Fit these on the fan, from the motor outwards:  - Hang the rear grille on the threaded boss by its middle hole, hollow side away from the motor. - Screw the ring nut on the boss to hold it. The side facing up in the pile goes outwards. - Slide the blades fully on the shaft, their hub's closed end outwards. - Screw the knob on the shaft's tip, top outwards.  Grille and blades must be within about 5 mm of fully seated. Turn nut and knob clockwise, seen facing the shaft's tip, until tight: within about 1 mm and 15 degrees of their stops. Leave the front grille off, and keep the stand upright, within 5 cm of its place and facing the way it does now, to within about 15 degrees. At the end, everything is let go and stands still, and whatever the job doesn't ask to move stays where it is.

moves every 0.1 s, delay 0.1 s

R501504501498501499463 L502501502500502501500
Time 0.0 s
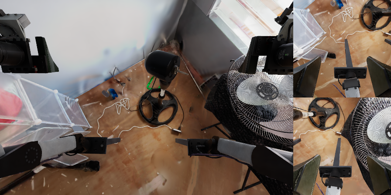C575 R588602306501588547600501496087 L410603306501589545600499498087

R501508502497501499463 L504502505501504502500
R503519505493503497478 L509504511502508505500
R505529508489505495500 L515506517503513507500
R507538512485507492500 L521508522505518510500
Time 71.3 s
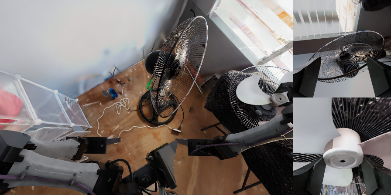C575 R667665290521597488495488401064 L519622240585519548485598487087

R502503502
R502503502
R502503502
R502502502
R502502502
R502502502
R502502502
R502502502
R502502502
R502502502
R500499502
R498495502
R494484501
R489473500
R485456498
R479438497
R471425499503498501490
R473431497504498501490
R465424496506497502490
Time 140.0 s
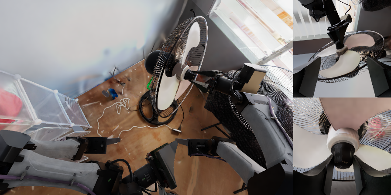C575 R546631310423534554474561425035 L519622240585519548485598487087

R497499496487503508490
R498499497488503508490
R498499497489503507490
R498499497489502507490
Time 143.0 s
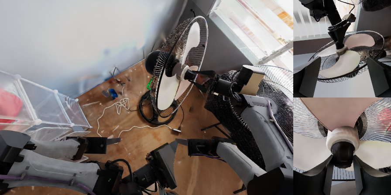C575 R545632309423535553461540417036 L519622240585519548485598487087

R500500499496502503490
hold
hold
hold
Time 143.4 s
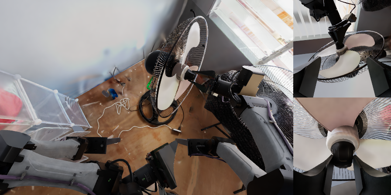C575 R545632309423535553459537417035 L519622240585519548485598487087

hold
hold
R501500499500500500540
R502500499500500500540
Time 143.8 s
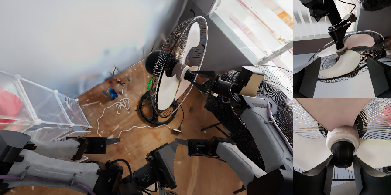C575 R545631309422535553459536416039 L519622240585519548485598487087

R502500499501500499540
R508507507501504495508
R515510509501506493500
R520510509502507491500
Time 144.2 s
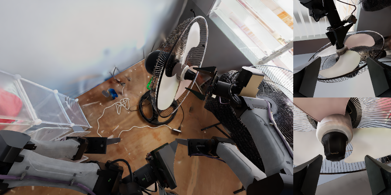C575 R541628304416529546463531413079 L519622240585519548485598487087

R530507504503507490500
R538504501505507488500
R534501501508505486500
R529500498510503485500
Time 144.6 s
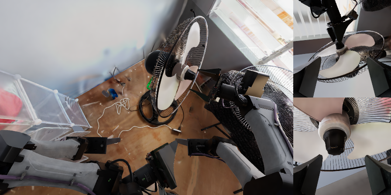C575 R548627302418530548458525413079 L519622240585519548485598487087

R524503496509502486500
R524504496508502486500
R522505498508502486500
R520506499508501486500
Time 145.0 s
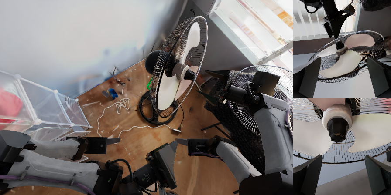C575 R552624299418529550457527414079 L519622240585519548485598487087

R518509501507501486500
R518510502506501486500
R518510502506501487500
R519510502506501487500
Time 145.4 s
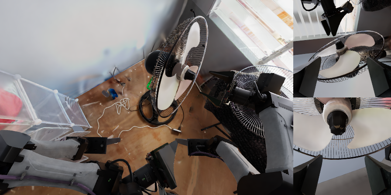C575 R554622298418528550457528414079 L519622240585519548485598487087

R518511503505501487500
R515512504505501486500
R513514505505501486500
R512514505505501486500
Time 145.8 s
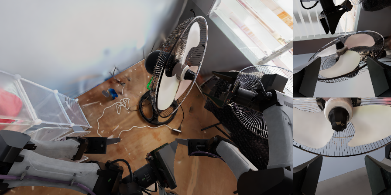C575 R555621297418527550457529414079 L519622240585519548485598487087

R513514506505501486500
R513514506505501486500
R511515506504501487500
R507515503503500487500
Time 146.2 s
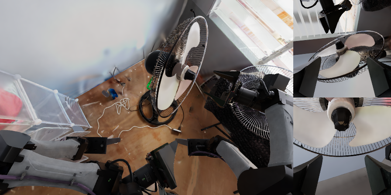C575 R558622298419528552456531416079 L519622240585519548485598487087

R504513501503499489500
R503510501502499491500
R502507500502499494500
R501504500501500497500
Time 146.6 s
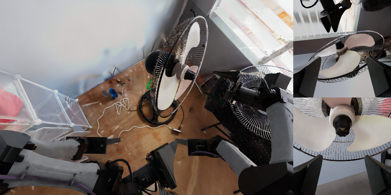C575 R559624298422534552460536416079 L519622240585519548485598487087

hold
hold
hold
hold
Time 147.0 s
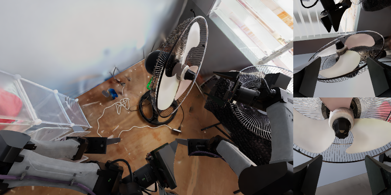C575 R559625298422535552460537416079 L519622240585519548485598487087

hold
hold
hold
hold
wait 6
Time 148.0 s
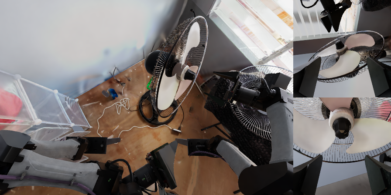C575 R559625298422535552460537416079 L519622240585519548485598487087

done
